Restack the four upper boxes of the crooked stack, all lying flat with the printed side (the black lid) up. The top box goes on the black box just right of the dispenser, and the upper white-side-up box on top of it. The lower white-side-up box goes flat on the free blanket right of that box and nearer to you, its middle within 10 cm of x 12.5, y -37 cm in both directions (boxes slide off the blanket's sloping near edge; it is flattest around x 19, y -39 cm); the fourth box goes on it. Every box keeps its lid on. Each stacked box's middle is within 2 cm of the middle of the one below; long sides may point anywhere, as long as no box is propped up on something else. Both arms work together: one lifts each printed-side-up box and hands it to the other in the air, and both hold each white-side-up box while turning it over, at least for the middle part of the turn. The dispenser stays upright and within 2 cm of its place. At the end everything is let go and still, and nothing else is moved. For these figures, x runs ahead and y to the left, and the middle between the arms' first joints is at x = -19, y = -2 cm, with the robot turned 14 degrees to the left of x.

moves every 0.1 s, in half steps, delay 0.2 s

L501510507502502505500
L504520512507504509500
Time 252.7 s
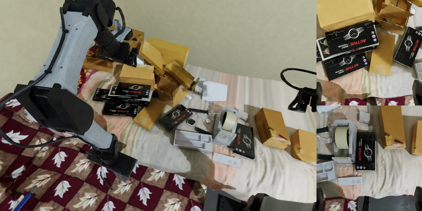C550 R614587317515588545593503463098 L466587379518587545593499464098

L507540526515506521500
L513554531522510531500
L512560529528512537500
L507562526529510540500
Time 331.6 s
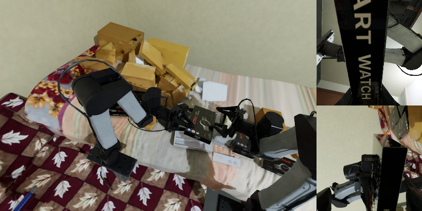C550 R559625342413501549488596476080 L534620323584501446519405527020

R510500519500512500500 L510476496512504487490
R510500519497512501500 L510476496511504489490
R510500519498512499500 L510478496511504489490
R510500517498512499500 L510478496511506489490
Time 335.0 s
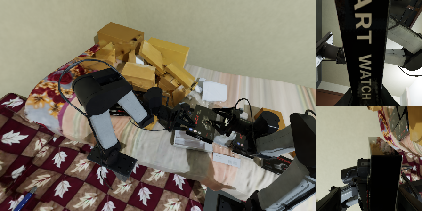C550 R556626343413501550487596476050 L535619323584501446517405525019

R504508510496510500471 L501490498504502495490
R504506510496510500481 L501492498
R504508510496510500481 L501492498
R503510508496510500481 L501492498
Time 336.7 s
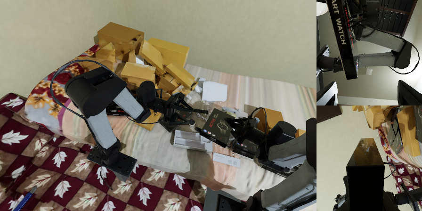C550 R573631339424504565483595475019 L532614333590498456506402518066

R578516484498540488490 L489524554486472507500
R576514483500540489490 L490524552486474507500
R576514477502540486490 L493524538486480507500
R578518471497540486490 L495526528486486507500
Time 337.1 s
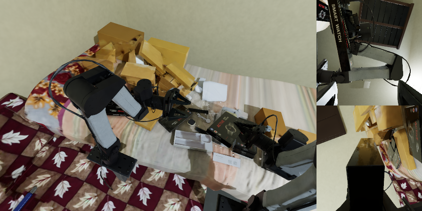C550 R585634337437507577480595475019 L531614341595497468504402520066

R578516471497538486490 L495526522486490507500
R575514468501538481490 L494526519486490507500
R576516462499538482490 L495522517489492506500
R573520458495536485490 L494520515489492506500
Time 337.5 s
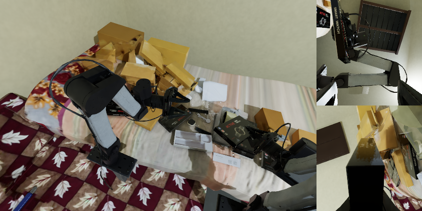C550 R597637333453511588480595477019 L531614344596497472503402521066

R574516456496536483490 L494520515489492506500
R573514452496536483490 L494520515489492506500
R569514452495536485490 L495520513489494506500
R568516450493536484490 L495520513489494506500
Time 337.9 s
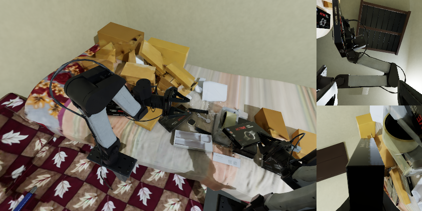C550 R610640327471516594480595478019 L531614344596497473503402521066

R567518445493536486490 L495520513489494506500
R565516446493534486490 L495520513489494506500
R563516446491534485490 L495520513489494506500
R564516444488534487490 L496520511489494506500
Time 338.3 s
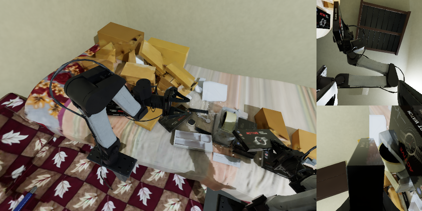C550 R622643320491520597480596478019 L531614345596497473503402521066

R563514446488534487490 L496516505491496505500
R566510443490534483490 L497512501494498504500
R570508440490536483490 L498512499494498504500
R569508441488534487490 L496512499494498504500
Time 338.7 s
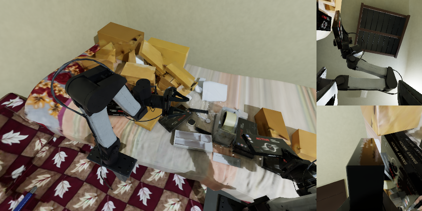C550 R632647311509526596480595476019 L531615346597498475504403523066

R567510441488534487490 L496510499495498502500
R572512439486534486490 L496510499
R571512436486534488490 L496510499494500504500
R567516445486532488490 L496510499
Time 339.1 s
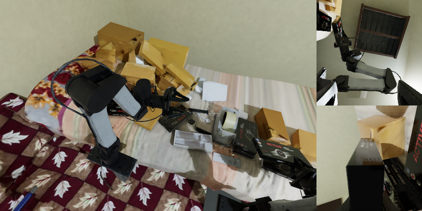C550 R642648302527529592481595475019 L531616346597498475504403524066

R559518455487526488490 L497510497
R550522462490522494490 L497508497
R542520465491520494490 L497508497
R535512471494516493490 L497508497
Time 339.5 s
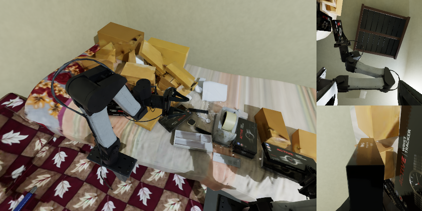C550 R651651295541533585482594472019 L531616346597498476504403524066

R528514479495514496490 L497508497
R526514484496510499490 L497508497
R522514487497510501490 L497506497
R522512489498510499490 L497506497
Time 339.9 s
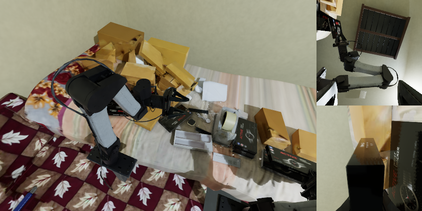C550 R655654293547534582483594471019 L531616346597498476505403525066

R519512490498510499490 L497506497
R516512491497508501490 L497506497
R512508492499506502490 L497506497
R511502494 L497506497
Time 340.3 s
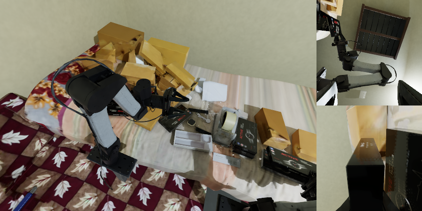C550 R657657292549534580483594470019 L531616346597499476505403525066

R509500493 L497506497
R509500495 L497504497
R509498495
R509498495
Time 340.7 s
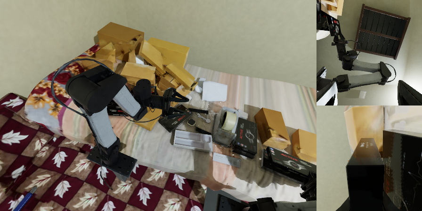C550 R657657292549535580483594470019 L530617346597499476505403525066

R509498495
R509498495
R509498495
R509498495
R509498495
R509498495
R507500494
R507500494
R504500495
R504500495
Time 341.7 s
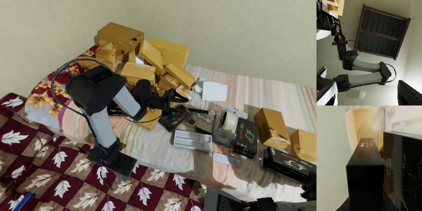C550 R658657292550535580483594470019 L530617346597499476506404526066

R504500495
R504498495
R504500495
R504498495
R504500495
R504500495
R504500495
R504500495
R504498495
R504500495
R504498495
R509504499496504499490
R514508502494502498490
R518520509491500496490
R519526516489498496490
R515528517487498495490
R514524514488500493490
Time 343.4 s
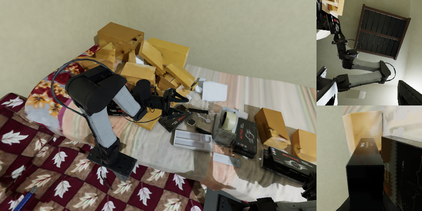C550 R660659293550536579483593468019 L530617346597499476505404526066

R516506509485500494534
R517494507482502497534
R516488504471502501524
R517478505461504501500
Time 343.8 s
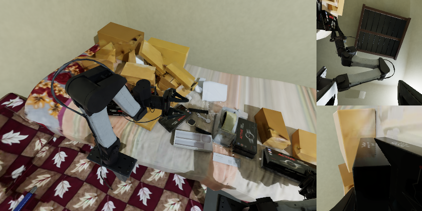C550 R661664295548541577482591463040 L530617346597499476505404526066

R510480491460506499500
R508478475464508492500
R489486452476510495500
R467496442486512497500
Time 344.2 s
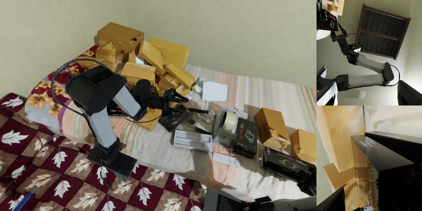C550 R660664296544558569473582449052 L530617346597499476505404526066

R459502447492510499500
R453492445495510502500
R459472447496510500500
R479428457497508492500
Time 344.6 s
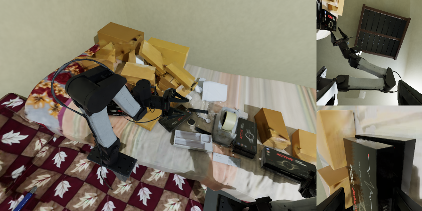C550 R656663289547562563470578445052 L530617346597499476505404526066

R497400471496504488500
R503414486498500488500
R512432492498500488500
R502468494
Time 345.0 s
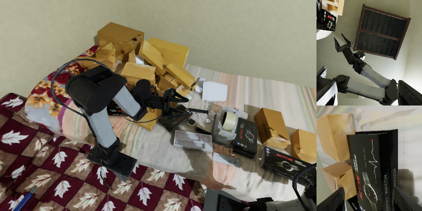C550 R652653284549564560466577446052 L530617346597499476505404526066

R498486495
R502488494
R502488494
R502488494
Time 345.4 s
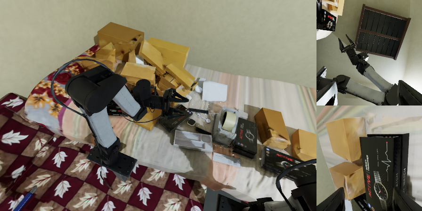C550 R653649283550563560467577446052 L530617346597499476505404526066

R502488494
R502488494
R504488495
R503492497
R501498498
hold
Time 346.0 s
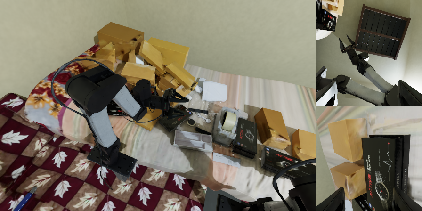C550 R653647283551562559468578446052 L530617346597499476505404526066

hold
hold
hold
hold
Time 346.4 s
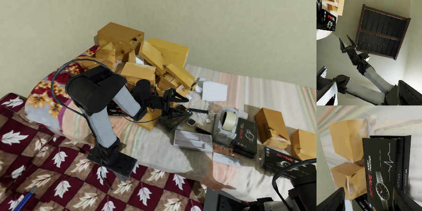C550 R653647283551562559468578446052 L530617346597499476505404526066

hold
hold
hold
hold
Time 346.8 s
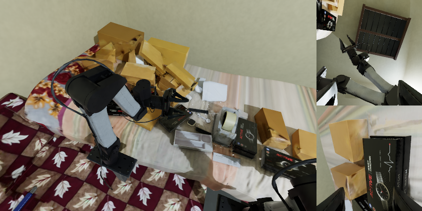C550 R653647283551562559469578446052 L530617346597499476505404526066

hold
hold
hold
hold
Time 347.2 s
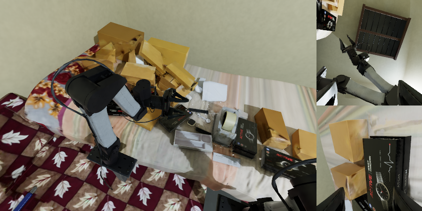C550 R653647283551562559469578446052 L530617346597499476505404526066

done
